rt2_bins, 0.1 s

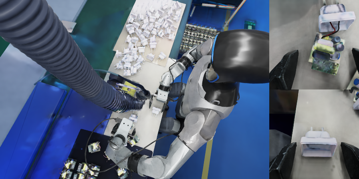R 128 68 11, 3 86 -51, 100 -3 1, 60. L 245 201 16, -7 -59 -81, -99 12 -1, 70. Camera 194 236 758, 10 -30 -95, -95 -30 0

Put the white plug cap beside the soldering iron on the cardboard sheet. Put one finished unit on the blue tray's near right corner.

0 128 128 128 128 129 129 190 128 128 128 128 128 129 162
